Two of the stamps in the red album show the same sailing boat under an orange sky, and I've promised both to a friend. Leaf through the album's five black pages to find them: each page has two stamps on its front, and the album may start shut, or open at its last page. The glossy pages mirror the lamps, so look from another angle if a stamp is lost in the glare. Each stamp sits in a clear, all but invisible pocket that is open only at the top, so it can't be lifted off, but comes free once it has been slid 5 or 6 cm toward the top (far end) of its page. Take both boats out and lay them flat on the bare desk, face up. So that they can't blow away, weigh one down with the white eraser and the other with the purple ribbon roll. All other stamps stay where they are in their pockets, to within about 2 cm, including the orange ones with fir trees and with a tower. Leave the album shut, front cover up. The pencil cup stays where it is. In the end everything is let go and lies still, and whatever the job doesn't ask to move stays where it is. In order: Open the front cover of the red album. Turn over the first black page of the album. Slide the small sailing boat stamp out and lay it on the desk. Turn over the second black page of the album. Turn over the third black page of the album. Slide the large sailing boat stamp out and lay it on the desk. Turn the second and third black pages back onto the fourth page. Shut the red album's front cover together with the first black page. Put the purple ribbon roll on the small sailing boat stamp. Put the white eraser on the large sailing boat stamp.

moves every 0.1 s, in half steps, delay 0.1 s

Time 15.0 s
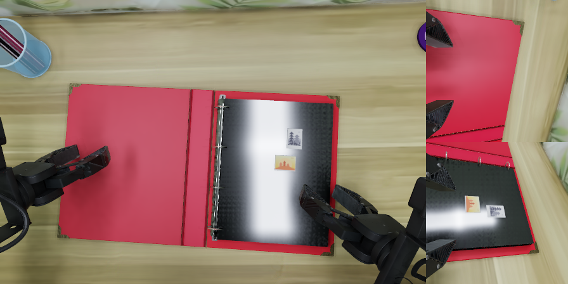C586 R540661242461580546589546495070e606588144 L435665260538583541592461494076e387599161

hold
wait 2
L509502489502498502494
L517502479502498502494
L522504473498500502495
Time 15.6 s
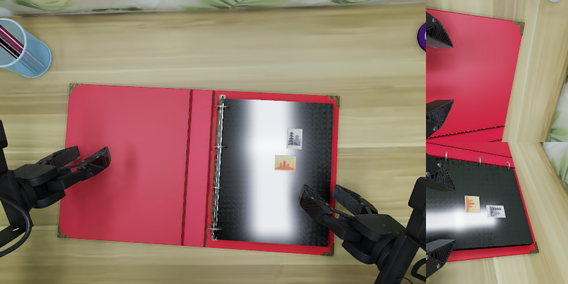C586 R540661242461580546589546495070e606588144 L436665258536583542592462495072e389599159

L513502479
L515500483
L511502483
L507502488
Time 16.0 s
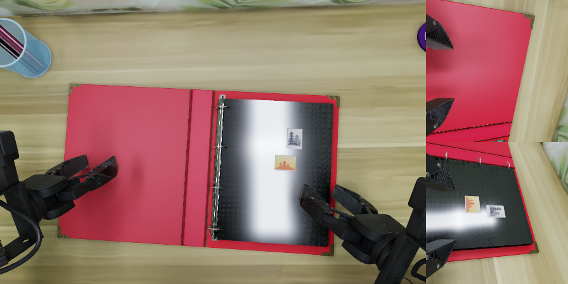C586 R540661242461580546589546495070e606588144 L439666255536584542593463495071e390599157

L507502490
L507500490
L507500490
L504502494
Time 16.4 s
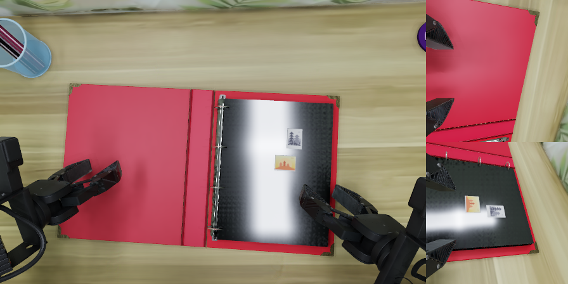C586 R540661242461580546589546495070e606588144 L440666253536584542593463495071e390599155

hold
hold
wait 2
R490506507500502496500 L504506502
R483512511500502492500 L508510504500500498500
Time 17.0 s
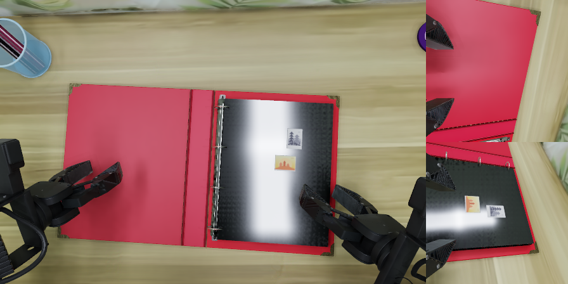C586 R539662242462581546589545494070e605589145 L440666253536584542593463495071e391599154

R479512513500500492500 L508512506500500496500
R483510513500500494500 L506510506500500496500
R485508511500500496500 L504508504
R488506507500500496500 L502506504500500496500
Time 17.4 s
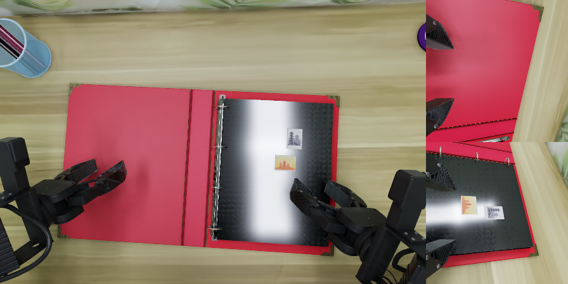C586 R536664245466582546591541494070e603594148 L442668253538583542592461495071e391600155

R490506505500500496500 L502506504
R490506505500500496500 L500506504
R490508507500500494500 L504506504
R492506506 L502506504500500498500
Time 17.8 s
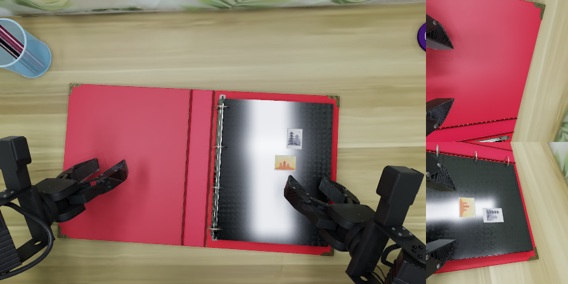C586 R534665246469583546592538493070e601597150 L442669254539582542591459495071e392600155

R494502502
hold
hold
hold
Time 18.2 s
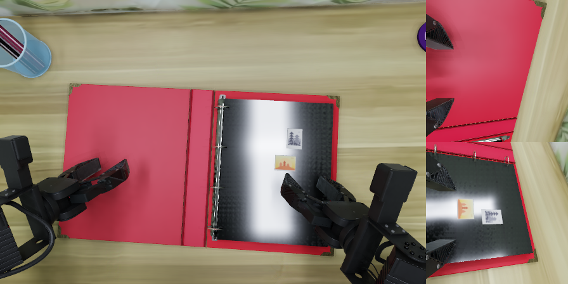C586 R534665246470584546593537494070e600598151 L443670254540582541591458495071e392601156

hold
L500504500
L500506500
L500508500
L500508500
L500510500
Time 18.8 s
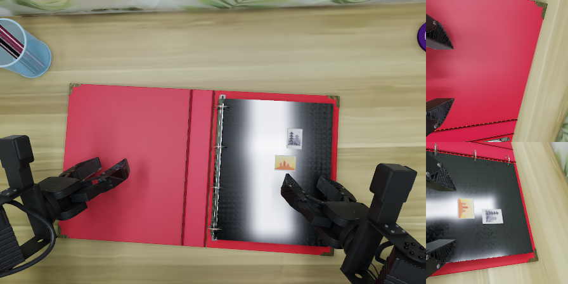C586 R534665246470584546593537494070e600598151 L442671254540582542591459495071e392601156

L502510500
L502508500
L502508500
L502510498
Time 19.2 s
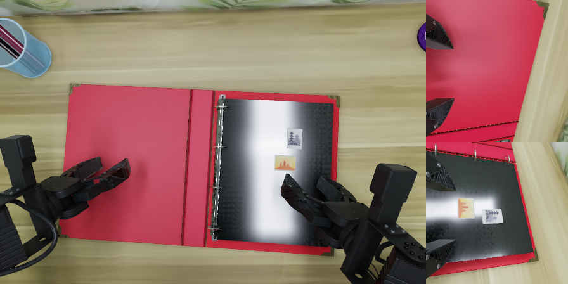C586 R534665246470584546593537494070e600598151 L443672255540581542591458495071e392601156

L500514496
L500500500500500500500
L500500500
L500500500
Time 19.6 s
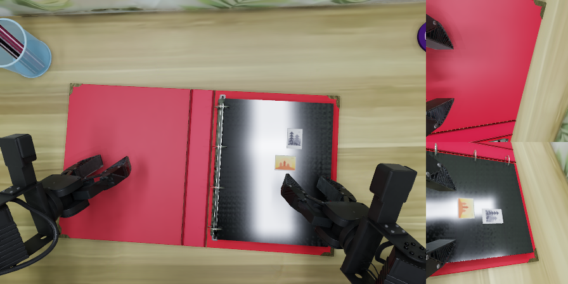C586 R534665246470584546593537494070e600598151 L443672255540581543591458495071e392601156

hold
hold
hold
R500504500
R500508500
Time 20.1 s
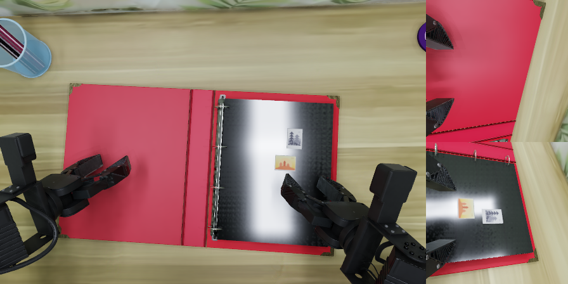C586 R534665246470584546593537494070e600598151 L443672256540581543591458495071e392601156

R500510500
R500510500
R500510502
R500510502
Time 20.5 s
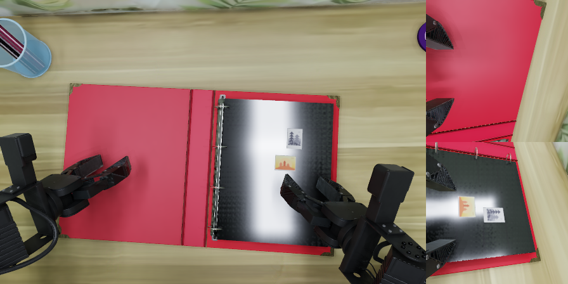C586 R534667246470584546593537494070e600598150 L443672256540581542591458495071e392601156

R500508502
R500508502
R500500500
R500500500
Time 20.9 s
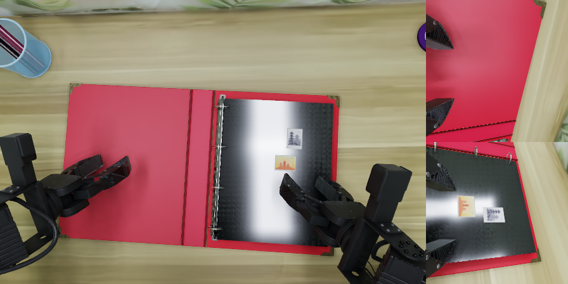C586 R533668246470583546593537494070e600599150 L443672256540581542591458495071e392601156

hold
hold
hold
R506494500 L500502494
R512488499 L497504490
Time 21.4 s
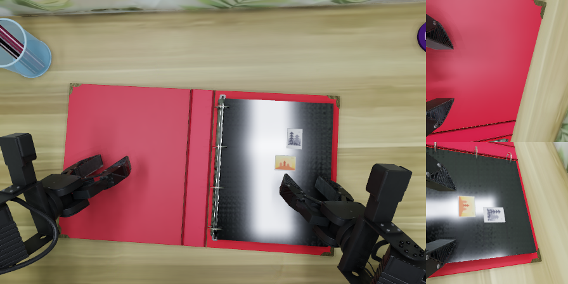C586 R534667246469584546593537494070e601597150 L443672255540581542591458495071e392601156

R530494500 L497504490
R538504500 L497504490
R538508498 L498506492
R530506498 L498506492
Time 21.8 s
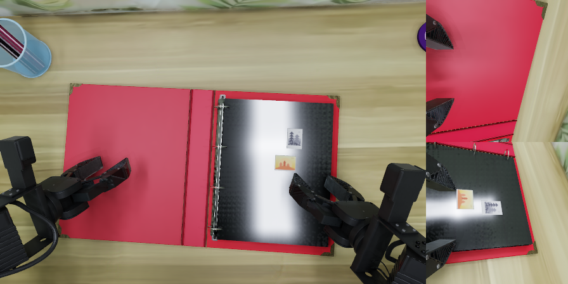C586 R540667246470584546593537494070e603595150 L443672255540581543591458494071e392601155

R518504499 L500506492
R508510500 L499508490
R502514500 L499510488
R500514500 L499510486
